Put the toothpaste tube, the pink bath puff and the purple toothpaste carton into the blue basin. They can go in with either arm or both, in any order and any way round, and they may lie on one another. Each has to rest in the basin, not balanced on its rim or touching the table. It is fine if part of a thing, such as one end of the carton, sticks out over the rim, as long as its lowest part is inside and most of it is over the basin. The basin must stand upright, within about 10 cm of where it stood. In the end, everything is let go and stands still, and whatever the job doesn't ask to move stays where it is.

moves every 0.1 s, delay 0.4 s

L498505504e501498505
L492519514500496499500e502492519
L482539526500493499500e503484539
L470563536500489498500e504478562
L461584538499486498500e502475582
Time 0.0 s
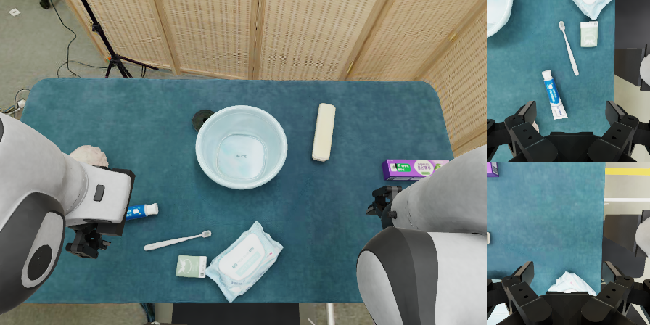C569 R564644266501600496496496400085e557556150 L441641275498600499492498400085e434556158

L455595534498484499500e499478593
L454595526497484500500e495484595
L459583517497486501500e493491585
L470562510498490501500e494496565
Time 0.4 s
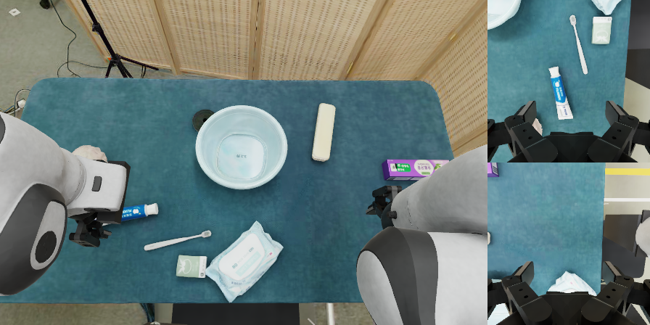C569 R564644266501600496496496400085e557556150 L434652283500600502500502400085e434553169

L483537506499494502500e496499540
L492518504500497502500
L497506503
L498502503
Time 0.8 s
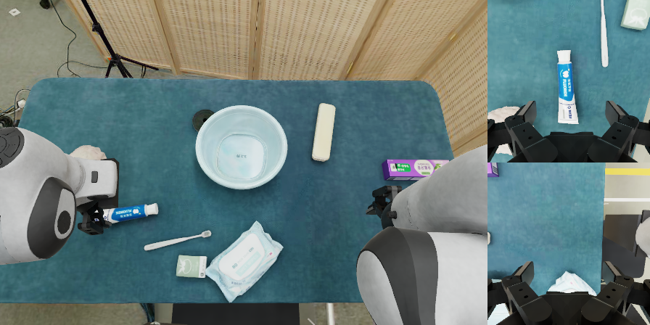C569 R564643266501600496496496400085e557556150 L422677289501600500514500401085e434549189

L498502502
L498502502
L499502501
L499502500
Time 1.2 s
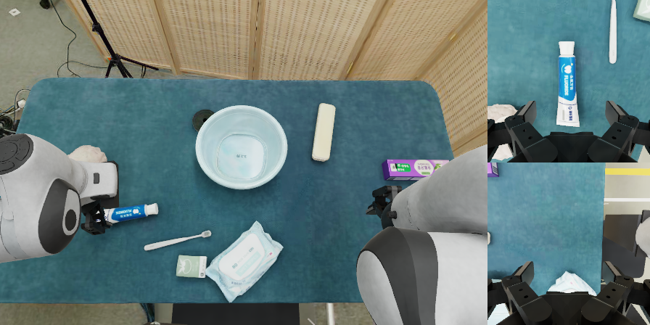C569 R564643266501600496496496400085e557556150 L421681290501600500516500401085e433549196

L500502500
L500502500
L500502500
hold
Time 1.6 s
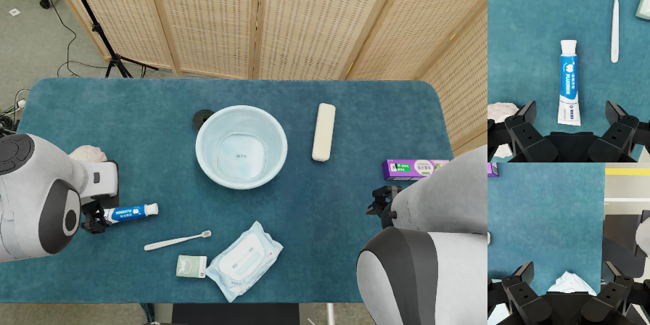C569 R564643266501600496496496400085e557556150 L420681290499600500517500401085e433549196

hold
hold
hold
hold
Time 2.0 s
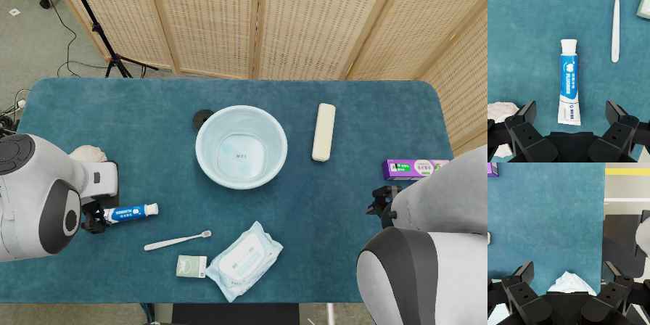C569 R564643266501600496496496400085e557556150 L420681290499600500517500401085e433549196

hold
L501515500500500499481
L501530500500500499481
L501537499499500499484
L502546498499500499494
L502546499
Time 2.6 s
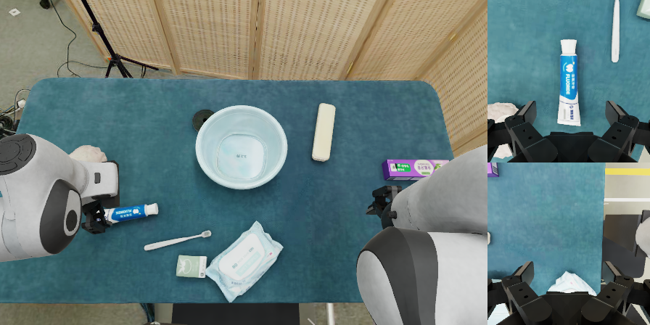C569 R564643266501600496496496400085e557556150 L420682290499600500517501401082e433549198

L502544500
L502532500
L501526500
L501521501
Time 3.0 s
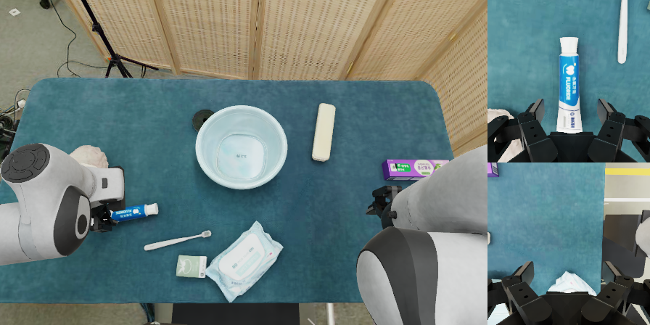C569 R564643266501600496496496400085e557556150 L420693290499600501517501401066e432550207

L501519502
L501517502
L501516503
L501514503
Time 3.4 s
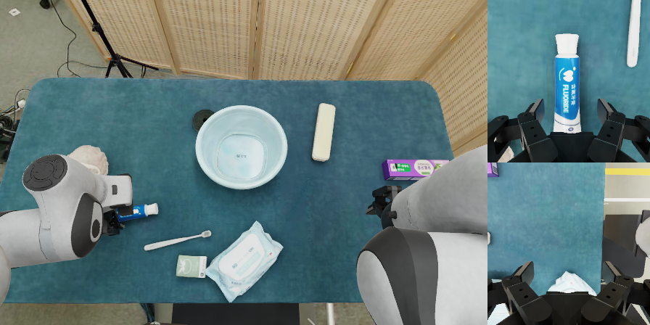C569 R564643266501600496496496400085e557556150 L420702290499600500517500402066e432552217

L501512503
L502511503
L502511503
L502509504
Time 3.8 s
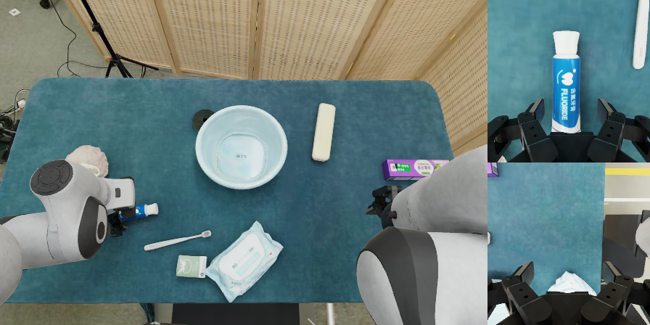C569 R564643266501600496496496400085e557556150 L420706289499600500518500402066e432554221

L503506504
L503504504
L503502503
L503501503
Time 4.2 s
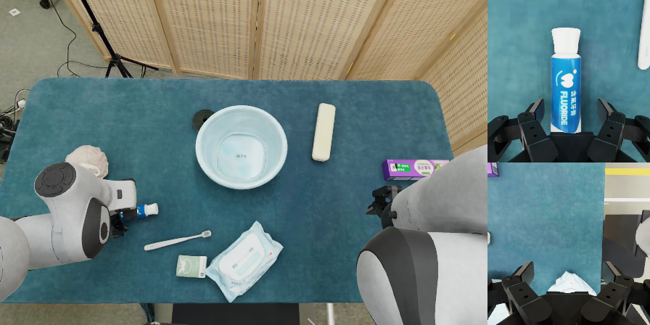C569 R564643266501600496496496400085e557556150 L420709289499600500518500402066e432555224

L503501503
L503501502
L502501501
hold
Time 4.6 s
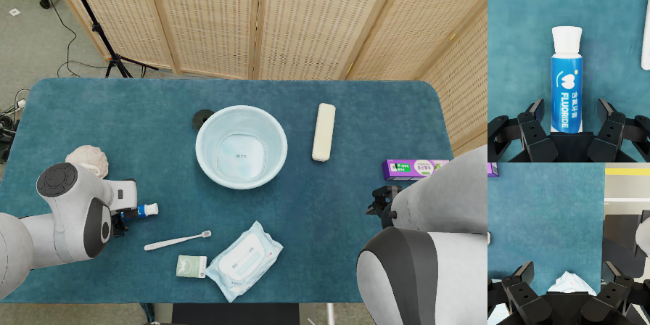C569 R564643266501600496496496400085e557556150 L420710290499600500518500402066e432555226

hold
L498500500
L498499500
hold
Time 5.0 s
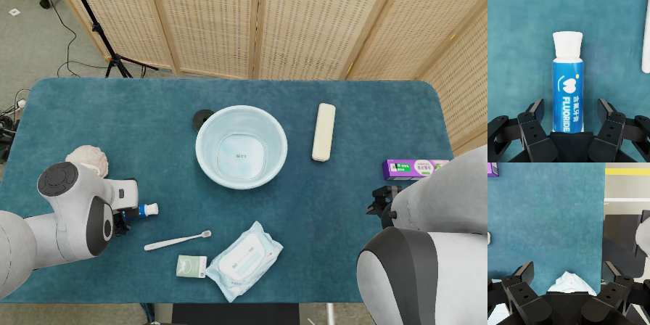C569 R564643266501600496496496400085e557556150 L421710290500600500517500401066e432556226

hold
hold
hold
hold
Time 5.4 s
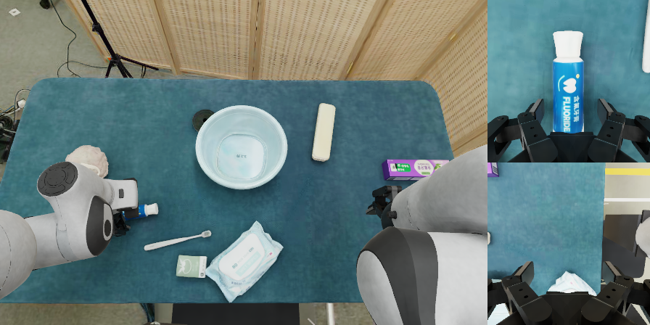C569 R564643266501600496496496400085e557556150 L421710290500600500517500401066e432556226

L500500500500500500460
L500500500500500500460
L500500500500500500460
L500500500500500500460
L500500500500500500460
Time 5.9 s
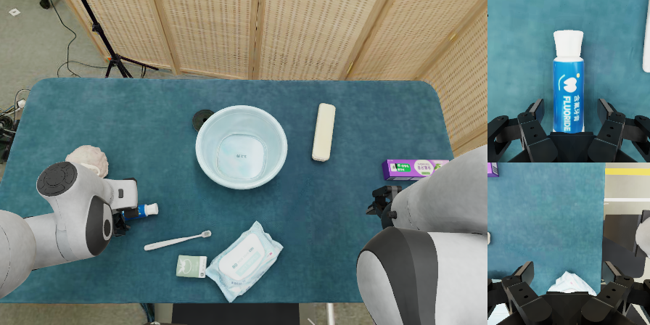C569 R564643266501600496496496400085e557556150 L421710290500600500517500401063e432556226

L500500499500500500464
L500500499500500500464
L500500499500500500464
hold
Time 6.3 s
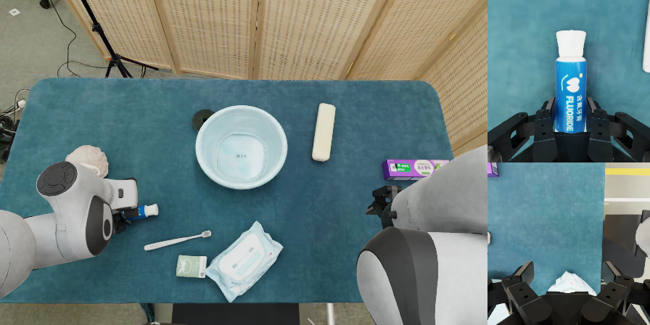C569 R564643266501600496496496400085e557556150 L421710290500600500517500401036e432556226

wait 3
L507489503500499500490
L514478508
L526460514499494500490
L536445520499489500490
L545436524499486501490
L548433525500485501490
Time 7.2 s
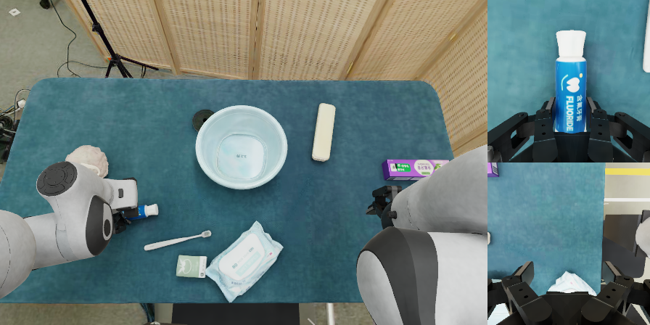C569 R564643266501600496496496400085e557556150 L421710291500600501517501401036e432555224

L551439525499484501490
L552446526499483501490
L548459525498484502490
L544470524498486502490
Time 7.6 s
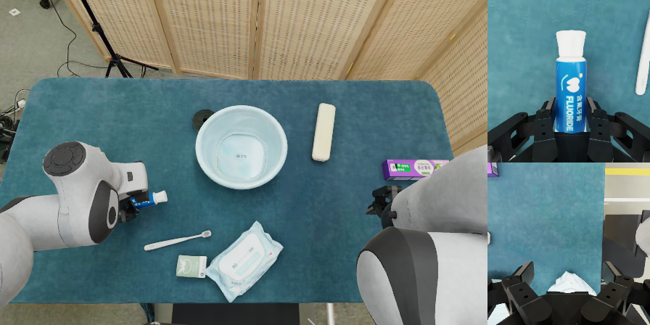C569 R564643266501600496496496400085e557556150 L433696298501600501527500404036e435552217

L541478523498487502490
L526487516498491502490
L527493518497491502490
L529496520497490502490
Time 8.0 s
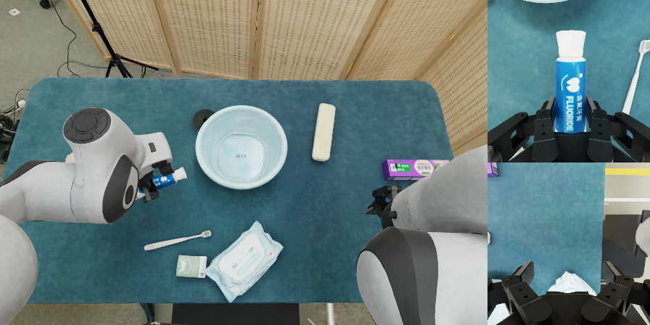C569 R564643266501600496496496400085e557556150 L449682306502600502540501409036e437551211

L536496524497489502490
L529496519497491503490
L530497521497491503490
L531498522498490503490
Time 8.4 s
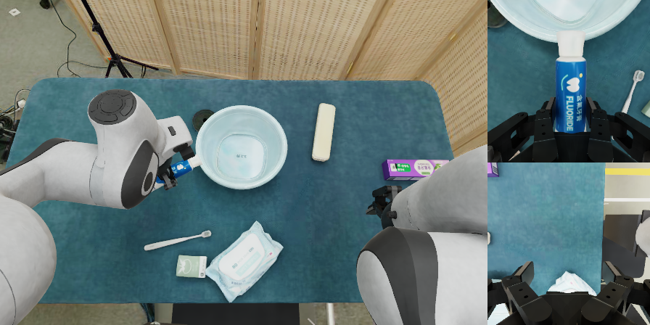C569 R564643266501600496496496400085e557556150 L458679311502600502548501412036e439551214

L536498526498489503490
L528498520498492503490
L530498521498491503490
L531498523498490503490
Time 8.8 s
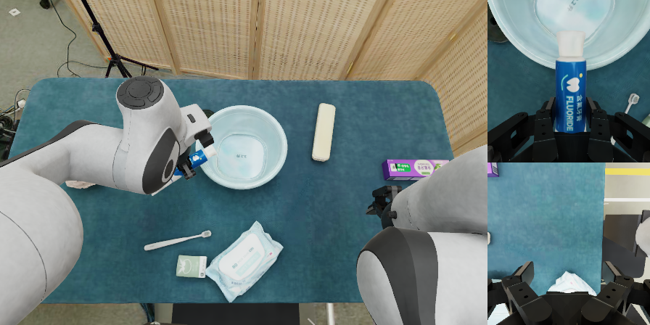C569 R564643266501600496496496400085e557556150 L468679317502600501555500417036e441553219

L536498526498489503490
L527498521498492503490
L529498522498491503490
L531498524498490503490
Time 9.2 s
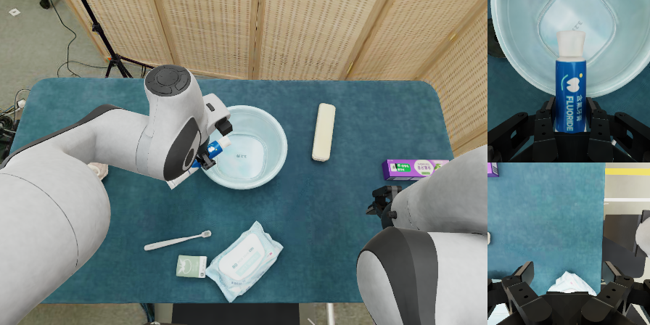C569 R564643266501600496496496400085e557556150 L478679322503600501561499421036e444556225

L534497525499489504490
L528497522499492504490
L525498520499492504490
L521498518498493504490
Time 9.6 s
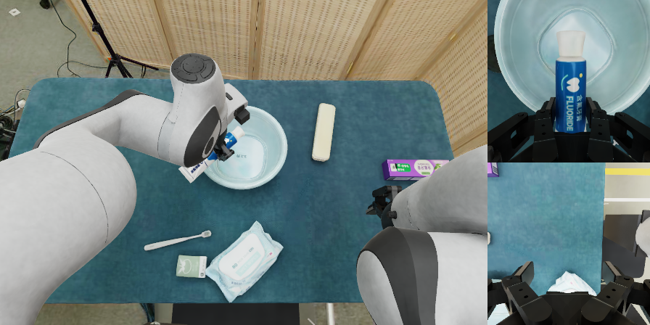C569 R564643266501600496496496400085e557556150 L487680328503600501567498426036e447559231

L517497516499493504490
L515496515499494504490
L513496513499494504490
L510496511499495504490
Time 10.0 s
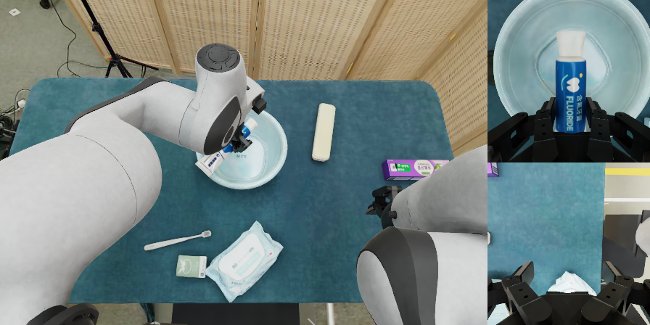C569 R564643266501600496496496400085e557556150 L496680333503600501572498431036e450562236

L508496510499495504490
L507495509499496504490
L507495509500496504490
L507495508500496504490
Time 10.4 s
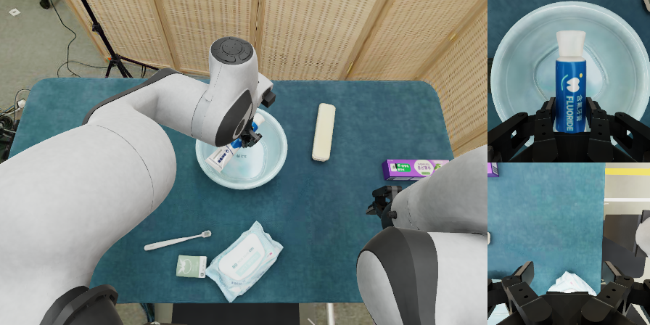C569 R564643266501600496496496400085e557556150 L501680335503600500575498433036e452565239

L504495506500497504490
L501495505499497504490
L499495504499497504490
L498494503500498504490
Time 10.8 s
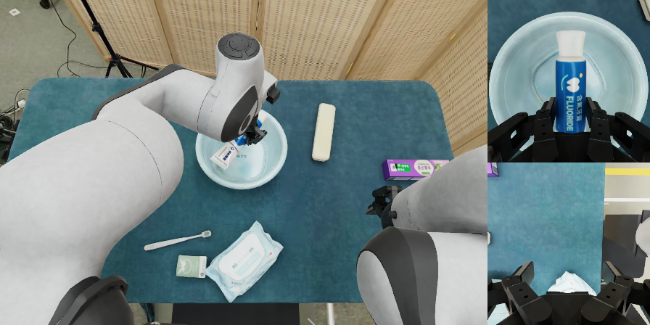C569 R564643266501600496496496400085e557556150 L504680338503600500576497435036e453567241

L498494503500498504490
L498494502500498504490
L498495502500498504490
L499497502
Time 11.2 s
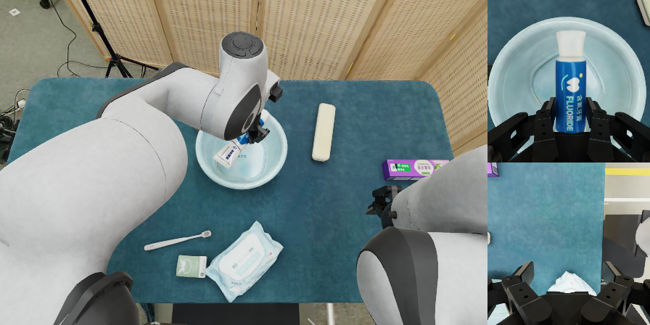C569 R564643266501600496496496400085e557556150 L505681338503600500577497436036e454567241

L499499501
hold
L498501500
L499501500
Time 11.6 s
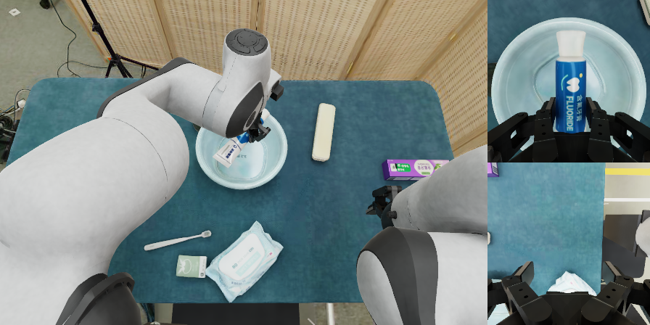C569 R564643266501600496496496400085e557556150 L505679338501600500578499437036e454567241

hold
hold
hold
hold
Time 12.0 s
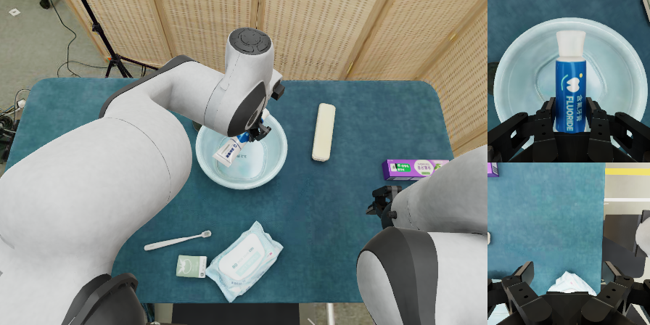C569 R564643266501600496496496400085e557556150 L504679339499600500578500438036e455567241

L500515499
L500530499
L500531499
L501538500
L501537500
L501535500
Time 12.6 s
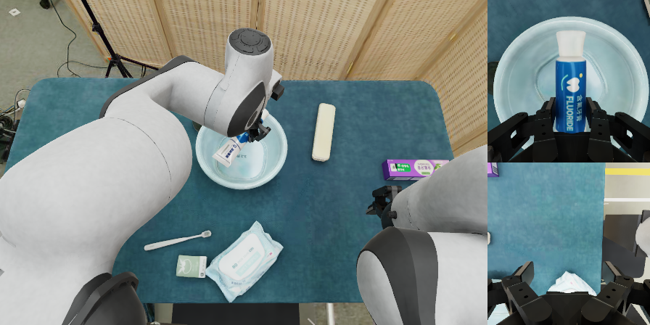C569 R564643266501600496496496400085e557556150 L504681338499600499578500437036e455569242

L501525500
L500521500
L500517500
L500515500503500498490
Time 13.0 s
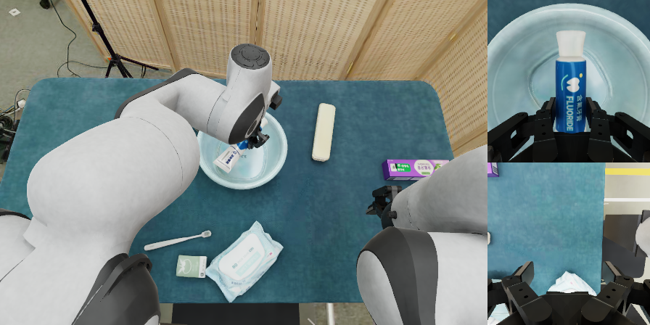C569 R564643266501600496496496400085e557556150 L504692338498600498578500437036e457572246

L500514499
L500513499
L499513499
L499512500
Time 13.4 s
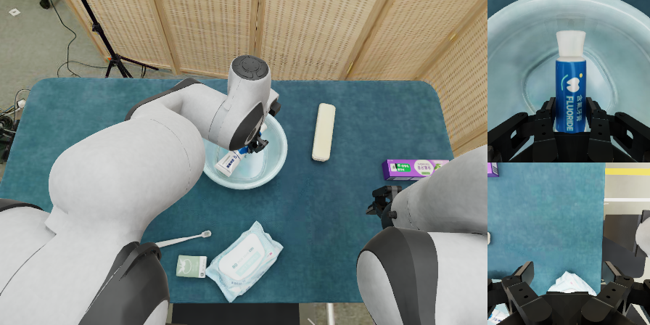C569 R564643266501600496496496400085e557556150 L504698338499600498578500437036e458574248

L499512500
L500510500
L500507500502500499522
L500504500502500499522
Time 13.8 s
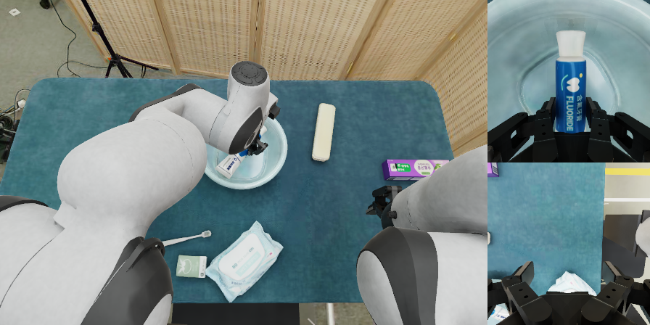C569 R564643266501600496496496400085e557556150 L504701337499600498578499437036e458576249

L500502500502500499522
L500501501502500499515
L500501501502500499506
hold
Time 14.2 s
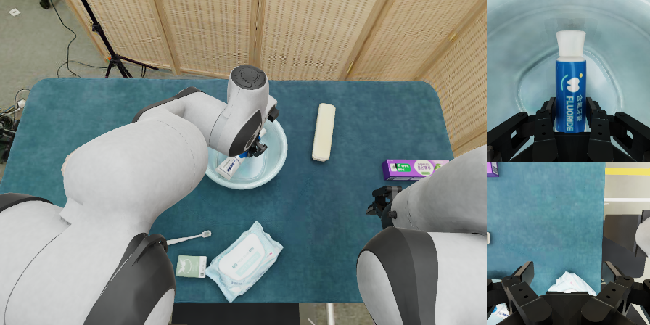C569 R564643266501600496496496400085e557556150 L504703337499600498578499437043e458577250

L499502498
L499502497
L499501497
hold
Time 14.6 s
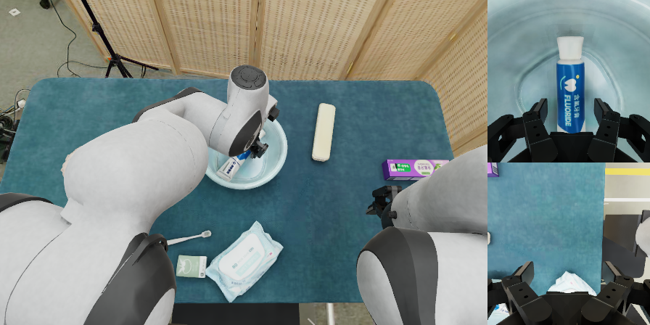C569 R564643266501600496496496400085e557556150 L505703338500600499578500437058e459577250

hold
L499498500
L499498500
L499498500
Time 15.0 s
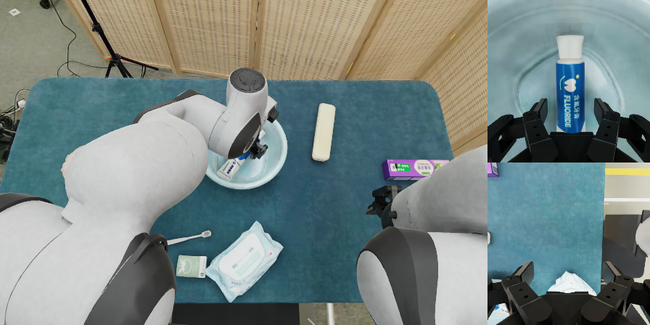C569 R564643266501600496496496400085e557556150 L504704337500600499578500437058e458577250

hold
hold
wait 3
R508504506500500500495 L500485499
R515509513500500500495 L500470500
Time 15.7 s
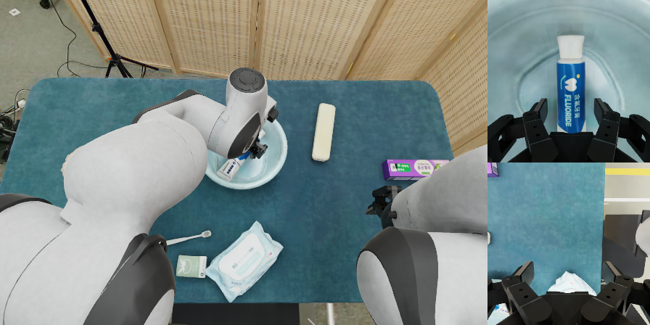C569 R564643266501600496496496400085e557556151 L504704338500600500578500437058e458576249

R522513519 L500456499
R528516524 L494449497498502500500
R531517526 L489448495496504499500
R532517527 L486450495495506498500
R532516528 L474461495493508497527
R532516528 L466471496492510496527
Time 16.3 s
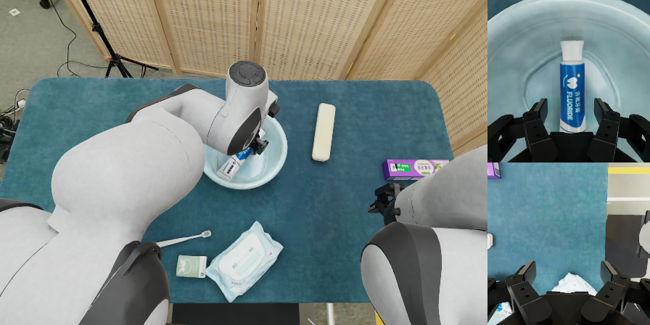C569 R567646268500600497495497400080e558555154 L504695339500600501578501437058e457573247

R531516527500498499500 L461480496491511496524
R531516527 L458490496491512495515
R531517527 L458497496490512495505
R531517527 L459501496491512494500
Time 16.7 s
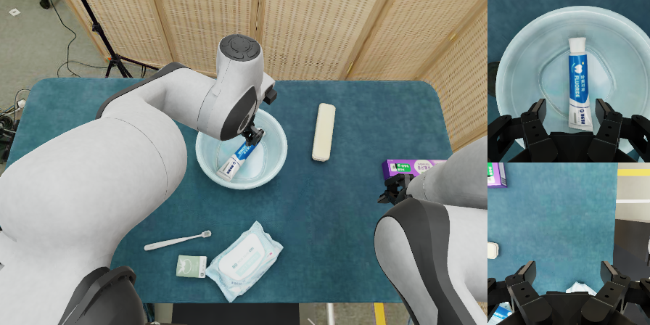C569 R575650275500600497495497400080e559552163 L497681339500600499574500432071e453567242

R532517527 L459502496491512494500
R532517527 L460502497491512494500
R532517528 L460502498491512494500
R532517528 L460502499491512494500
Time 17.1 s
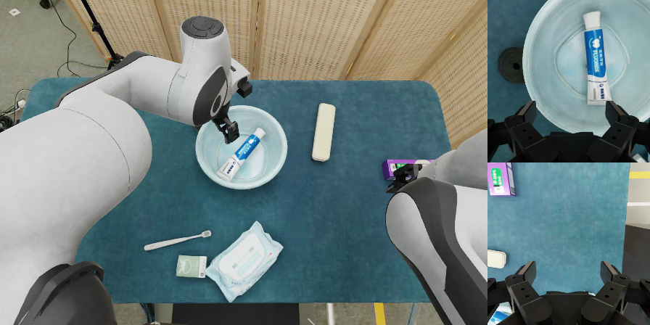C569 R583654281499600498495498400080e560550172 L482679340501600492566494425085e448566241

R532518528 L460502501491512493500
R532518528 L460503504492512493500
R532518527500499499500 L460504506492512493500
R532518528 L460506507492512493500
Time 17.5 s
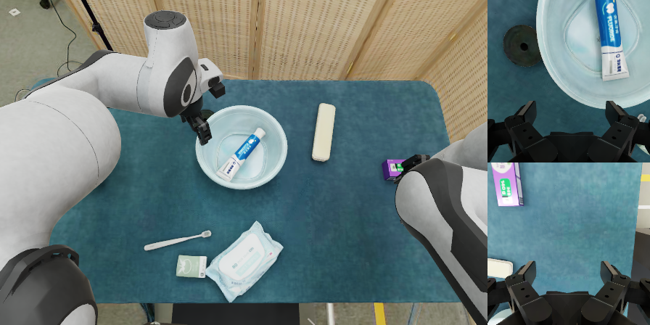C569 R589658286499600498495498400080e562549180 L469679339501599486558488420085e443566242

R531519528 L460507508491512493500
R530519528 L460507509491512494500
R529519528 L459507510492512494500
R529519529 L458507510492512494500
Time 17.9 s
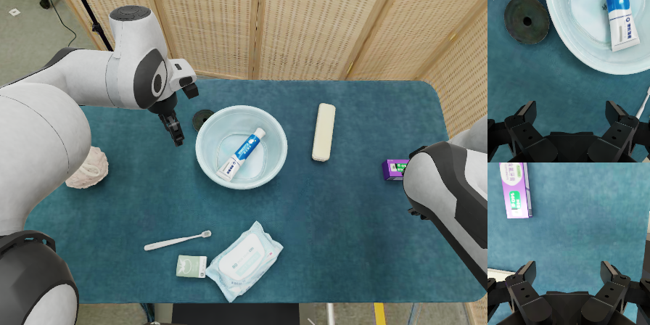C569 R597662293500600498495498400080e564549190 L454680339502598480549481415085e439566244

R529519529 L456507510492512494500
R529519530 L454507510492513495500
R528519530501499502500 L453507510492513495500
R528520530 L453507510492513495500
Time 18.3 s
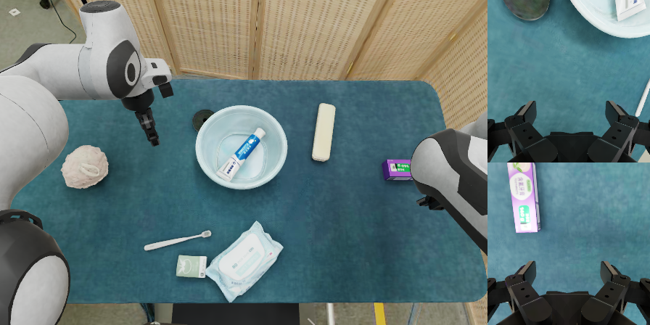C569 R606666299501600498496498400080e567551201 L439681339504596473538473411085e434569247

R528520530 L454507511492513495500
R529520530 L453507511492513495500
R529520530 L453508511492513495500
R529520530 L452508511492512495500
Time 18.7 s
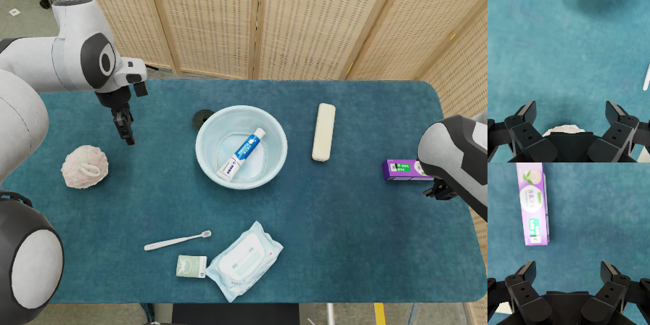C569 R614670306501600498496498400080e569553210 L424682340503594466527467410085e429573251

R528519529 L455508511492512495500
R522516524 L467507510494509496500
R519514522502499501500 L472507510495508496500
R516512519 L477506508495507496500
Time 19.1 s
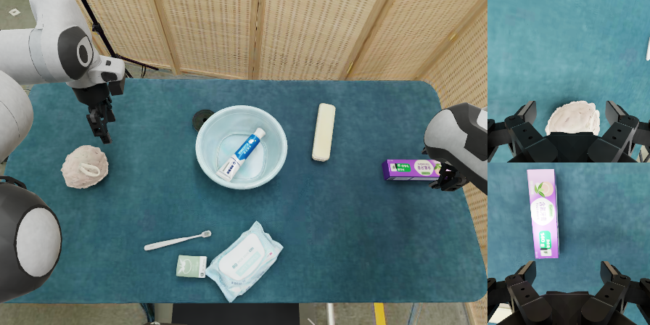C569 R621675312501600498496498400080e572557218 L410683341501592460516461409085e425579256

R515511518 L478505507495507496500
R514510516 L479504507495506496500
R512510515 L482505506496505496500
R510509513 L484505506496505497500
